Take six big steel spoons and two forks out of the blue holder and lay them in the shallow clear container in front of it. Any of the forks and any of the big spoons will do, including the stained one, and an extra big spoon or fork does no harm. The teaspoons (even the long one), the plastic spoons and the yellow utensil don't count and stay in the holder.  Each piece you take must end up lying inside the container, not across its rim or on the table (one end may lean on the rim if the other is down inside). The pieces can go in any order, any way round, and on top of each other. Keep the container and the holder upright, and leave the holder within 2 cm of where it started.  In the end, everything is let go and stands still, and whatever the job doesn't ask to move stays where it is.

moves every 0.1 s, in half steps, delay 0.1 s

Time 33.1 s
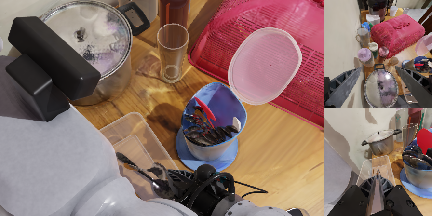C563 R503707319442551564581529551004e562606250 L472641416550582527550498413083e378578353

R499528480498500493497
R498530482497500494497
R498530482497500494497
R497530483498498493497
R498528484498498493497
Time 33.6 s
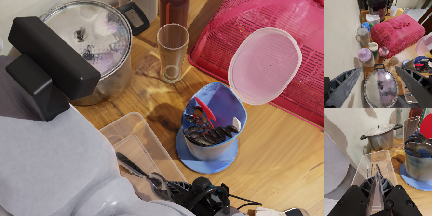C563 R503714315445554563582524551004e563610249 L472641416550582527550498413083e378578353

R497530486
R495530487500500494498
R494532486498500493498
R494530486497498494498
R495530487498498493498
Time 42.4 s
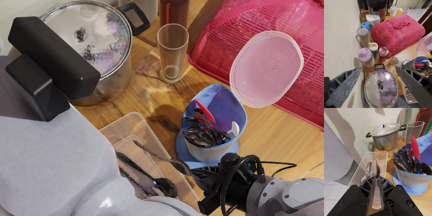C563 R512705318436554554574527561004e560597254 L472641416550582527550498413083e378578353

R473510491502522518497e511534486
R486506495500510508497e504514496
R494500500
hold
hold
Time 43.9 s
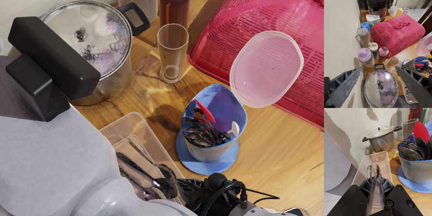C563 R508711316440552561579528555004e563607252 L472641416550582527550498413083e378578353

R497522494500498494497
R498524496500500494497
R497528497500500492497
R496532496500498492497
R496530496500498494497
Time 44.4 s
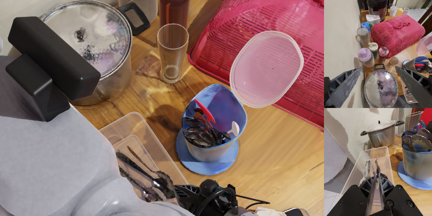C563 R506718315442555560580522556004e564611252 L472641416550582527550498413083e378578353

R496532496500500494497
R496524496500500494497
R494524497500500494497
R496528499500500492497
R494532497500498492497
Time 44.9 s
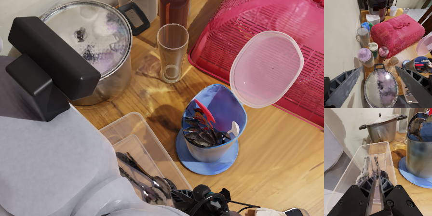C563 R505724314445558560581518556004e565617253 L472641416550582527550498413083e378578353

R494532497498498493497
R494532497498500493497
R494526497
R497514497500498497514
R501506499500498497510
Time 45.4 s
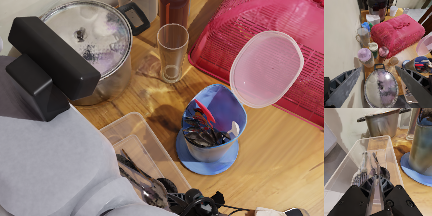C563 R503730314447560560581515557006e566621255 L472641416550582527550498413083e378578353

R503504500499500499507
hold
hold
hold
R520468505487500490500
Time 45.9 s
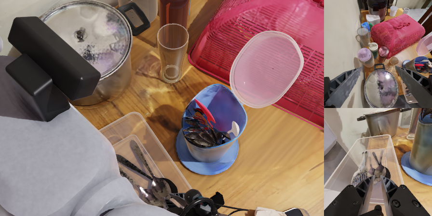C563 R503730314448561560581514557013e566619255 L472641416550582527550498413083e378578353

R537436510473500482500
R546410524472498480500
R549410524474496478500
R547416523474498475500
R545418523474498475500
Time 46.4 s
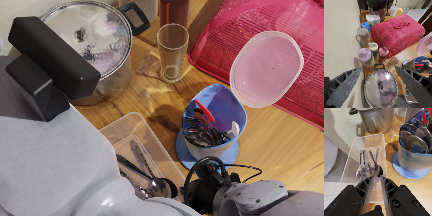C563 R512715316457580541584518551013e559595258 L472641416550582527550498413083e378578353

R538422527477498475500
R536426529479500472500
R528432529481502471500
R522436532483504468500
R515444536485506467500
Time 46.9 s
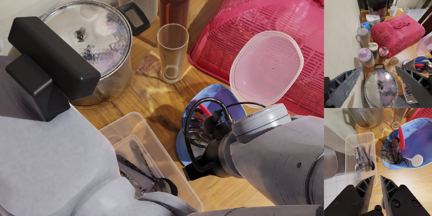C563 R521696322480596521589509544013e540572264 L472641416550582527550498413083e378578353

R513450539486508465500
R510456545489508462500
R509460549489510462500
R504464551490512464500
R504466554492512462500
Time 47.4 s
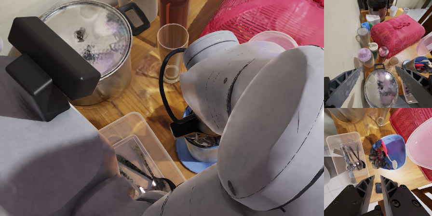C563 R523686332509599511593488534013e525562274 L472641416550582527550498413083e378578353

R504480531495506476500
R503492511498498490500
hold
hold
hold
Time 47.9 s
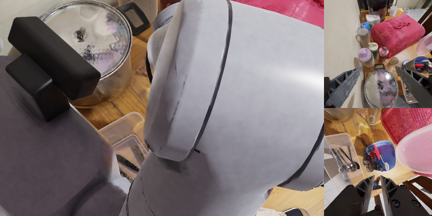C563 R523682337522597508592476531013e514560283 L472641416550582527550498413083e378578353

hold
R503512500500502500500
R504524501
R506530500499504501500
R507532498
R507528498499504501500
R507528498499506501500
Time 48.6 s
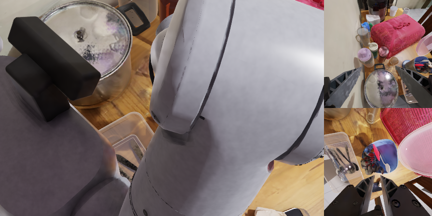C563 R525688337522597507593477529013e515562288 L472641416550582527550498413083e378578353

R508528500
R507532498499504501500
R507532498
R507528498500504500500
R507528498
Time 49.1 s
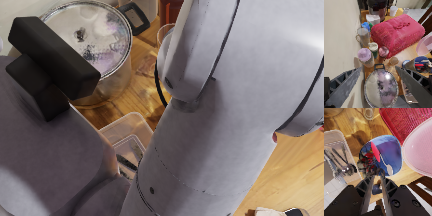C563 R526694338522597507594477527013e517564294 L472641416550582527550498413083e378578353

R506530500
R507530498
R504522498
R503512497499502501487
R500506497499502501487
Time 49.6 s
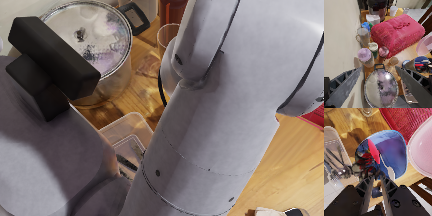C563 R527700338522597506594477526009e519567299 L472641416550582527550498413083e378578353

hold
hold
hold
R497478494499500499496
R494452492498502496496
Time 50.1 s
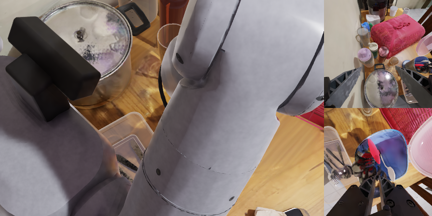C563 R527700338522597506594477526005e518567297 L472641416550582527550498413083e378578353

R488418489
R485396486501500496497
R484384488
R484384491503500500497
R484384491
